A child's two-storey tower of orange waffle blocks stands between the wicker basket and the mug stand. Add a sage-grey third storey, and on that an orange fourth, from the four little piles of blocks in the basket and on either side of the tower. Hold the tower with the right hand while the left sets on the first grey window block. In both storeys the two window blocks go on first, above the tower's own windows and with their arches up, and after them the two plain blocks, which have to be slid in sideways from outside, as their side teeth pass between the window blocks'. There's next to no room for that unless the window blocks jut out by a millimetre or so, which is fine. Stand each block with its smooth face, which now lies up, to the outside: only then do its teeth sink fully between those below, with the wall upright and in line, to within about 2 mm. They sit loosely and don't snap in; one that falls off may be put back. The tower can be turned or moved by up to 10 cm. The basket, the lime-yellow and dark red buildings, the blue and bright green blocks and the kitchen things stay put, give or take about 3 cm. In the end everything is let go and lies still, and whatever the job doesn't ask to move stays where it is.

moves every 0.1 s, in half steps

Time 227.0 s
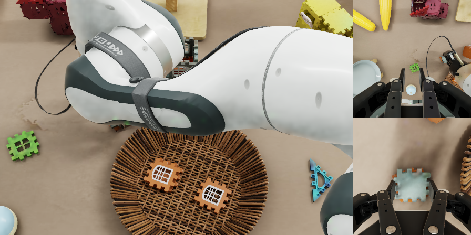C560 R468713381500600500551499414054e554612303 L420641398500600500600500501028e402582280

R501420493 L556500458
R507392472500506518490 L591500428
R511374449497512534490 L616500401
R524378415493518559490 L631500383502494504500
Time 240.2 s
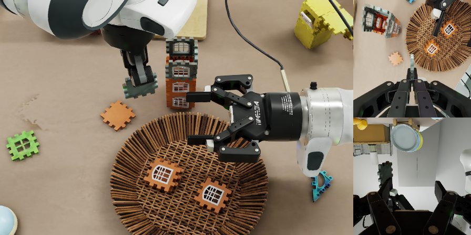C560 R498668353400501499501500400072e588582273 L481665367503600500521499402006e410581271

L520506564507632495494
L519508565507634495494
L520508566508634494494
L519508568508632494494
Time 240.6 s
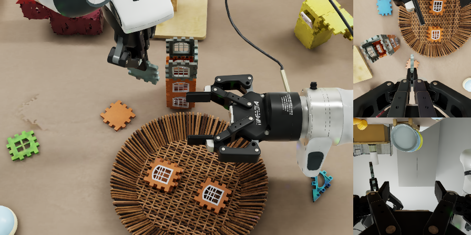C560 R498668353400501499501500400072e588582273 L482665375505600500454502411006e411582278

L519508568509632495494
L518510569511632493494
L515516570511628493494
L513524568511622493494
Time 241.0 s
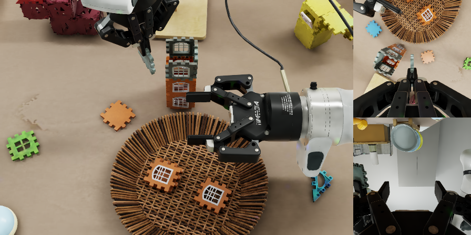C560 R498668353400501499501500400072e588582273 L483666383507600499409506459006e412584284

L513540563509600495494
L515552557508580496494
L517562545507550495494
L517566535505530497494
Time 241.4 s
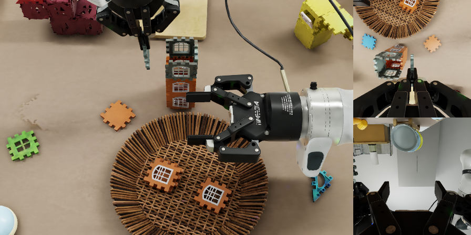C560 R498668353400501499501500400072e588582273 L483672390508600499400508496006e413587290

L518560525505514497494
L519554518504506498494
L519542511
L522534508
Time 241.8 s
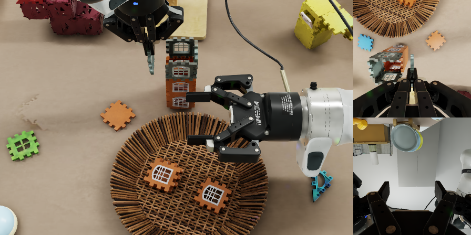C560 R498668353400501499501500400072e588582273 L485679392508600499400508501006e414589294

L522524505
L522516505
L519512505
L516510506
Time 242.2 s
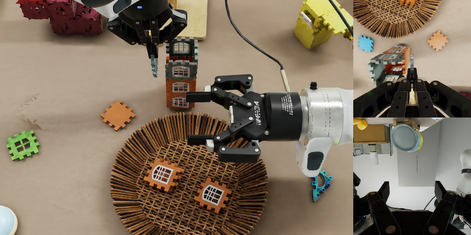C560 R498668353400501499501500400072e588582273 L486680391508600498400508502006e414589295

L515510507
L515510507
L514510509
L515510507
L512508505
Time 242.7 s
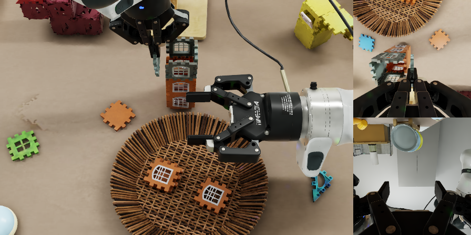C560 R498668353400501499501500400072e588582273 L487681392509600500400509502006e415589295

L509506502
L503504500
hold
hold
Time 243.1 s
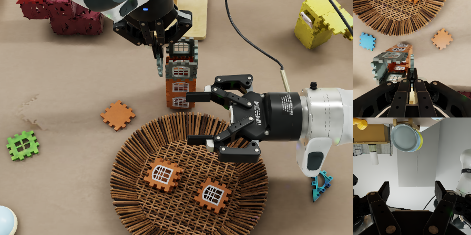C560 R498668353400501499501500400072e588582273 L488681393509600500400509501006e415590296

hold
hold
hold
hold
hold
hold
hold
hold
L497498500
L497498500
L497496500
L497496500
L497498500
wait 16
L501498498
L503498500
hold
L506500499
L506500499
L507500501
L507500501
L507500501
L507500501
L507500501
L507500501
L507500501
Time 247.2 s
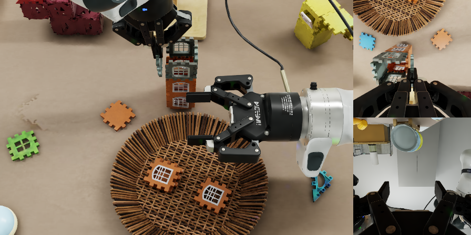C560 R498668353400501499501500400072e588582273 L488681392509600501400509501006e415590295

L506500502
L504500501
L503500503
L503500503
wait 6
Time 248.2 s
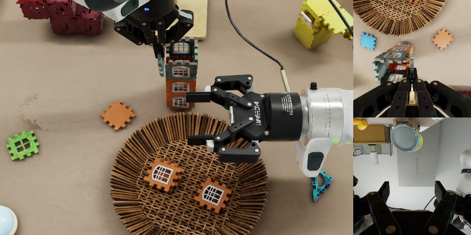C560 R498668353400501499501500400072e588582273 L489681393509600501400509501006e415590296

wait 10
L501498498
hold
L503498500
L503500500
L503500500
L504500498
L504500498
hold
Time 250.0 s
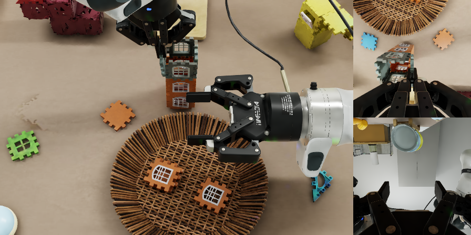C560 R498668353400501499501500400072e588582273 L490681392509600501400509501006e415590296

hold
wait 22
L502500501
L503500500499500504494
L504500501499500507494
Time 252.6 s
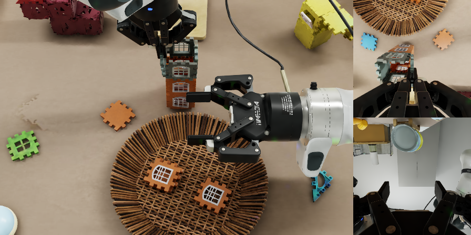C560 R498668353400501499501500400072e588582273 L490681392508600500400508501006e416590296

L507500501501500508494
L507502504
L505502504
L502504504
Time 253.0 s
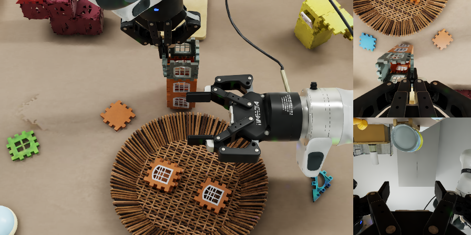C560 R498668353400501499501500400072e588582273 L491681392505600501400505501006e416591297

L502504504
L500502503
hold
hold
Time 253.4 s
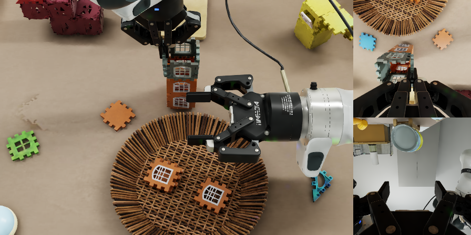C560 R498668353400501499501500400072e588582273 L491681392505600501400505501006e417591297

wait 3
L500500500498502499494
L499500502497504500494
hold
L499502502
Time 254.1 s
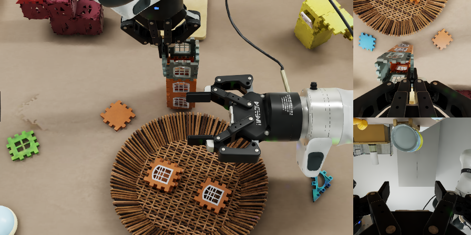C560 R498668353400501499501500400072e588582273 L490681392504600500400504500006e417591298

hold
hold
hold
hold
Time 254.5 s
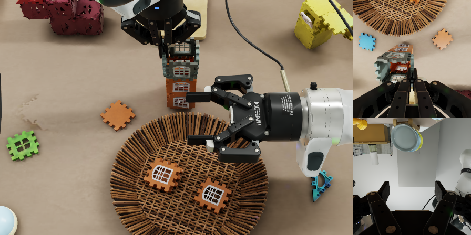C560 R498668353400501499501500400072e588582273 L491681393504600500400504501006e417591298

hold
hold
hold
hold
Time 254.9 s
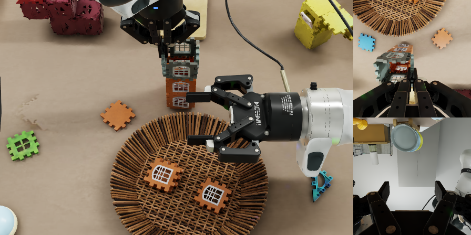C560 R498668353400501499501500400072e588582273 L490681393504600500400504503006e417592298

hold
L503500497
L504498498
L504498498
L504498498
L504500498
L504500498
L504500498
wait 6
L498500499500500497494
L497500500
L494500501499500494494
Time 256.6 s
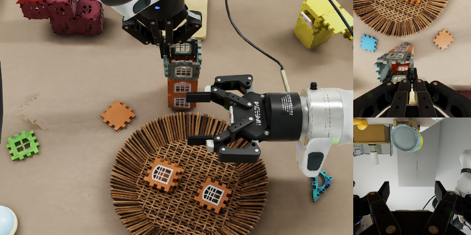C560 R498668353400501499501500400072e588582273 L491681392505600499400505502006e417592298

L493500502501500493494
L489500504501500493494
L487500503504502493494
L489500504504502495494
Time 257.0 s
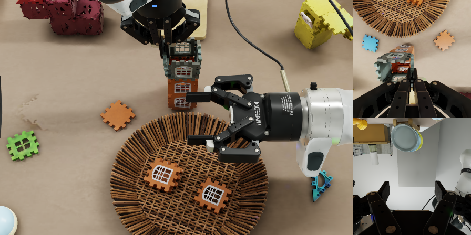C560 R498668353400501499501500400072e588582273 L491681392508600497400508501006e416592299

L490500502504502495494
L492500501505502497494
L492500501505502497494
L492500501505502497494
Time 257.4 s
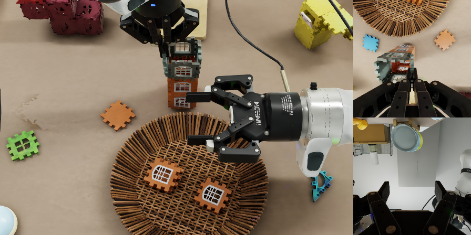C560 R498668353400501499501500400072e588582273 L491681393509600497400509502006e416591298

L491500498
L493500496
L495498496
L498498496
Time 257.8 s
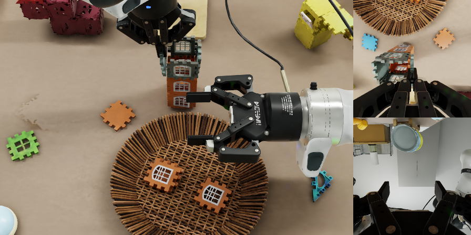C560 R498668353400501499501500400072e588582273 L490681393510600499400510503006e415591297

hold
hold
hold
hold
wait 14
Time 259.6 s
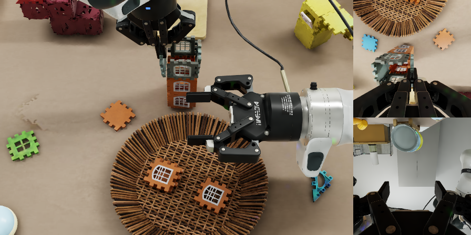C560 R498668353400501499501500400072e588582273 L490681392510600499400510503006e415590297

hold
hold
hold
hold
hold
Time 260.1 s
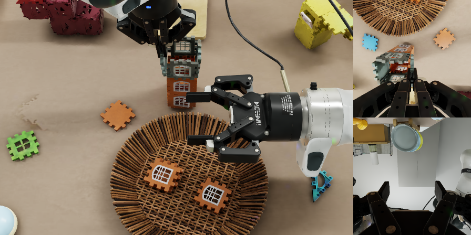C560 R498668353400501499501500400072e588582272 L490681393510600499401510503006e415590297

R508500499500500497460
R514500499499502494460
R536506509499502486460
R556510518499502479468
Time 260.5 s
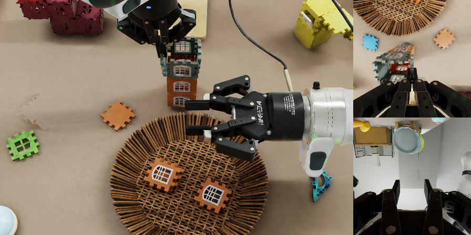C560 R500669354400504500500501400036e589582271 L490681393510600499401510503006e415590297

R567518538499502470483
R570524553498500467493
R559522557499500470500
R544528573497500472500
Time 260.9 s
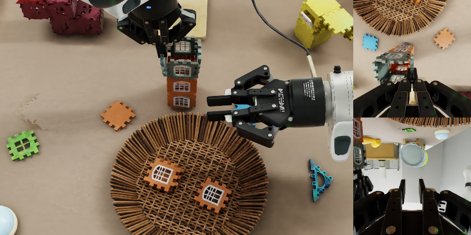C560 R509672360402519503497502400024e589581269 L490681393510600499401510503006e415590297

R530536582497500472500
R521540588495498472500
R512548596495498475500
R504554602494496476500
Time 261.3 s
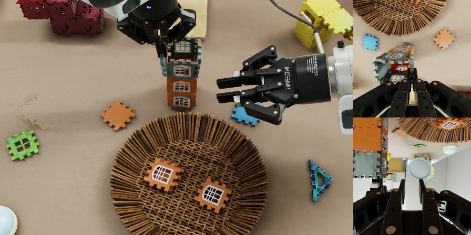C560 R513675371406533506495502400024e590582272 L490681393510600499401510503006e415590297

R497554597494496479500
R491554592496496483500
R491550583495496488500
R492546572495496491500
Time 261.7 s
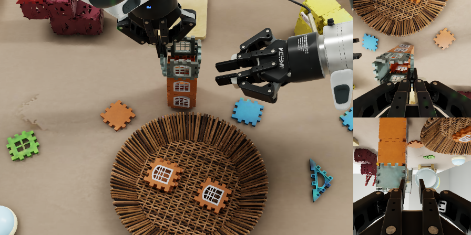C560 R513680382409540506494502400024e590585281 L490681393510600499401510503006e415590297

R494538555495494493500
R494534547495494496500
R497532541496496499500
R496530539496496499500
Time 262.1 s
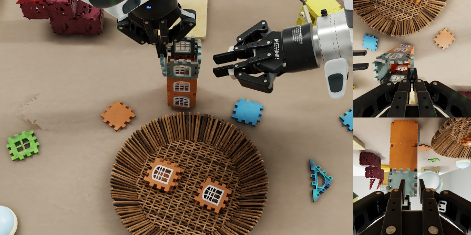C560 R512682388409541506495502400024e590587287 L490681393510600499401510503006e415590297

R497528531496496499500
R494526526497496497500
R491524521497496497500
R486522517497496497500
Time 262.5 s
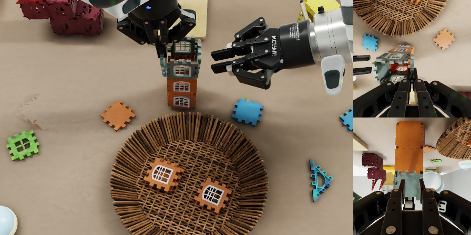C560 R511683390409541506495502400024e590589289 L490681393510600499401510503006e415590297

R481522513496494499500
R484520513496496499500
R487520513496496499500
R493520512496496499500
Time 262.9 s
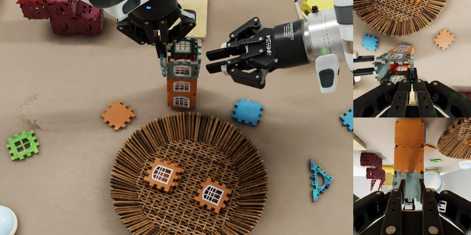C560 R509684390409541505495502400024e590589290 L490681393510600499401510503006e415590297

R495520512
R498520512
R498520512
R498518512
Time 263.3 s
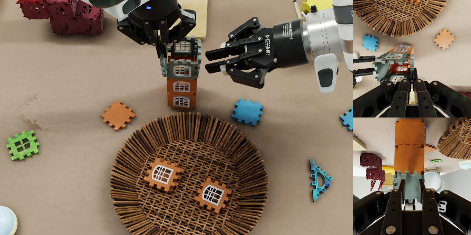C560 R509684391409542505495502400024e590590291 L490681393510600499401510503006e415590297

R498516509
R499512507
R499506504
hold
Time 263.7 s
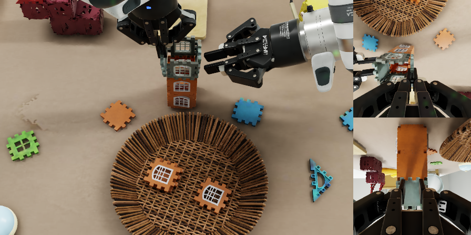C560 R509687392409542503497500400024e590591294 L490681393510600499401510503006e415590297

R501496498
R503494497
R504494495
R504496495
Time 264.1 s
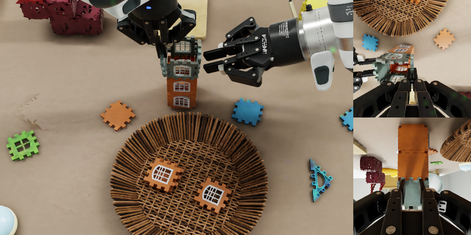C560 R509687392409542503497500400024e590591294 L490681393510600499401510503006e415590297

R504496495
R502496494
R501496493
R501496493
R501496493
R502496494
R502498494
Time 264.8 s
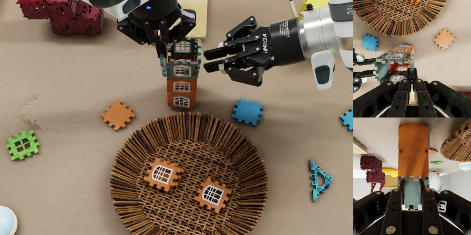C560 R509686392409542503497500400024e590591294 L490681393510600499401510503006e415590297

R502498494
R502500494
R501500496
hold
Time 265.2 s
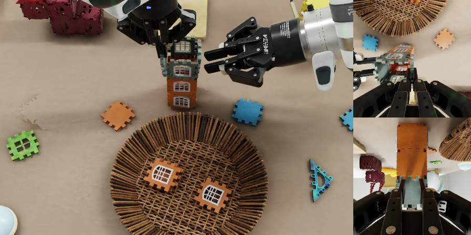C560 R509686392409542503497500400024e590591293 L490681393510600499401510503006e415590297

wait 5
R499500502 L497500500
R496500502 L496500502
R496500502 L496500502
R494500501 L495500503
R493500502 L495500503
R492500501 L496500502
R490500502 L496500502
R489500501
R487500503
R487502503
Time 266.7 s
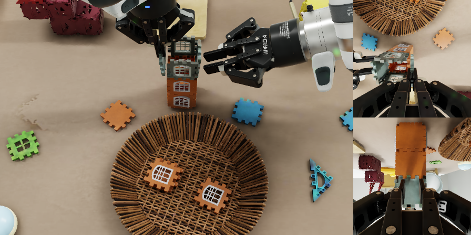C560 R508686391409542503497500400024e590591293 L489681393510600499400510502006e415590297

R487502503
R489502504
R489502504
R491502505
R491502505
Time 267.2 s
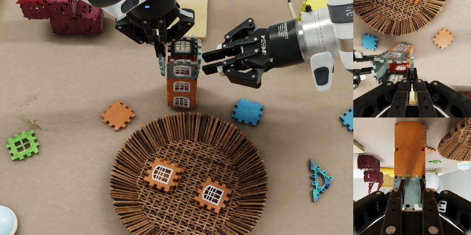C560 R508686391409542502498500400024e590591293 L489681393510600499400510502006e415590297

R492502506
R494502508
R498502509
R499502510
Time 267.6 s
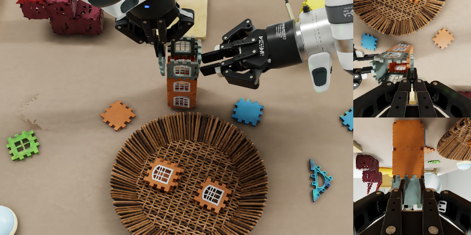C560 R507686391409542502498500400024e590591293 L489681393510600499400510502006e415590297

R499502510
R499502510
R499502507
R499502504
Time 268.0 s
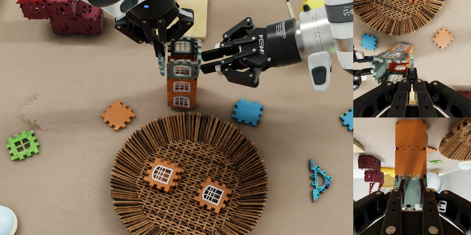C560 R507686392409542503497500400024e590591293 L489681393510600499400510503006e415590297

R500502503
R499502502
hold
hold
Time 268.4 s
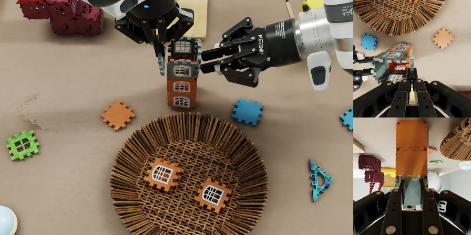C560 R507686392409542503497500400024e589591294 L489681393510600499400510503006e415590297

hold
hold
hold
hold
R500500500
R498500499
hold
R497500500
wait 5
R497500500500500500510 L500500500
R497500500500500500510 L503500500
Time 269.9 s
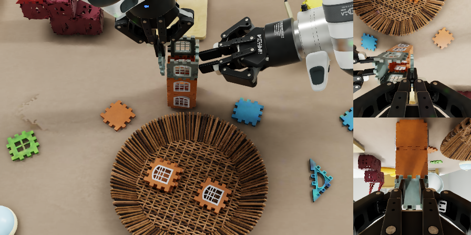C560 R506686392409542503497500400029e589591294 L489681393510600499401510503006e415590297

R497500500500500500509
R497500500 L504500501
hold
R497500500
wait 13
L503504500
L503504500
hold
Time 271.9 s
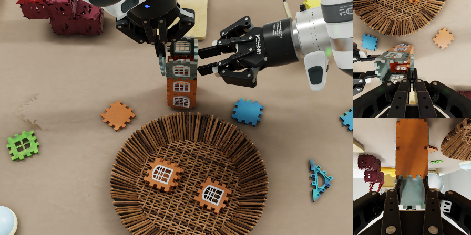C560 R506686392409542503497500400034e589591294 L489681393510600499401510503006e415591297

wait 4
L502498501500502500494
L502500501500506500494
L504500501
hold
